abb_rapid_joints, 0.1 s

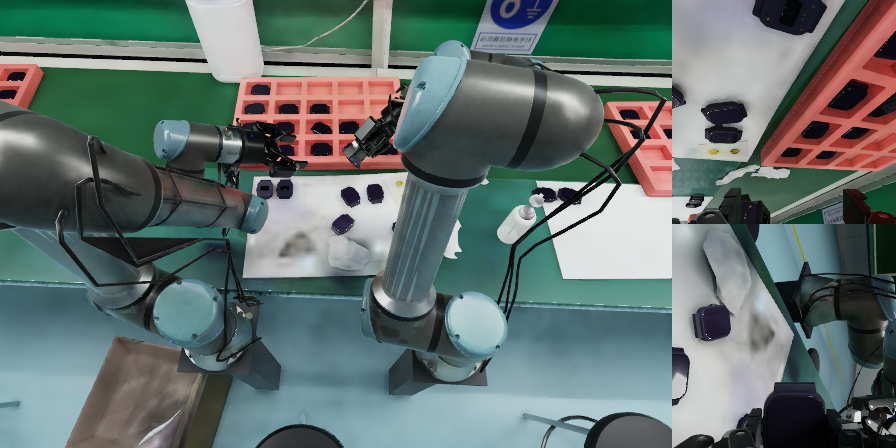R joints 80 -70 102 -66 -51 -68, 407 -30 158, -53 73 -44, -27 35 90, 46. L joints 70 -87 149 -198 -124 34, 409 100 168, 39 -72 -57, 90 42 9, 74. Camera -185 -14 930, 47 2 -88, 4 -100 0
T_ROB_R: MoveAbsJ [79.8,-69.8,102.3,-66.4,-51.5,-67.8], vmax, fine, tool0;
T_ROB_R: g_MoveTo 46.3;
T_ROB_L: MoveAbsJ [70.4,-87.0,148.7,-198.4,-123.5,34.0], vmax, fine, tool0;
T_ROB_L: g_MoveTo 73.5;

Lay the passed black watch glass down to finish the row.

T_ROB_R: MoveAbsJ [81.1,-60.3,93.0,-45.6,-44.7,-81.2], vmax, fine, tool0;
T_ROB_R: g_MoveTo 6.3;
T_ROB_L: MoveAbsJ [70.7,-76.1,150.9,-228.8,-126.9,20.1], vmax, fine, tool0;
T_ROB_L: g_MoveTo 73.4;
